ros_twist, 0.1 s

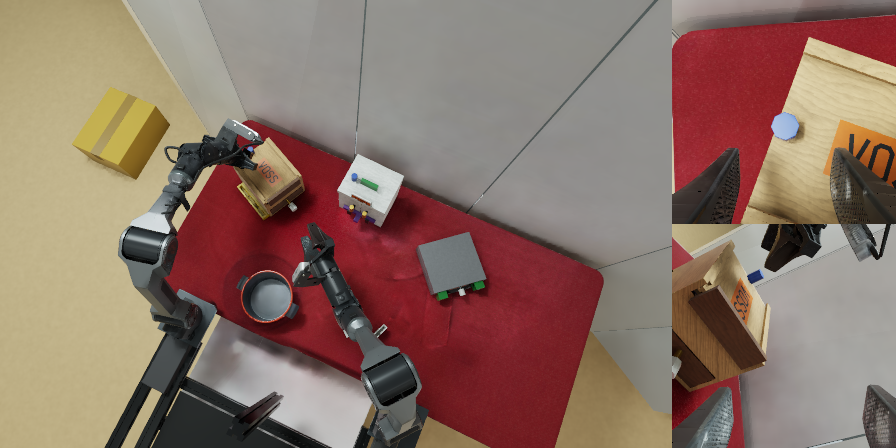R 319 85 211, 62 78 -9, 36 -18 92, 63. L 464 364 176, 52 -5 -85, -10 -99 -1, 44. Camera 99 -110 1290, 24 13 -96, 42 -91 -1

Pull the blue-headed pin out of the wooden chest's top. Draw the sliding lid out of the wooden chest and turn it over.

right_twist: {linear: {x: 0.049, y: 0.079, z: -0.045}, angular: {x: -0.21, y: -0.18, z: 0.23}}
right_gripper: {position: 0.061}
left_twist: {linear: {x: -0.003, y: 0.001, z: 0.000}, angular: {x: 0.00, y: 0.00, z: 0.00}}
left_gripper: {position: 0.044}
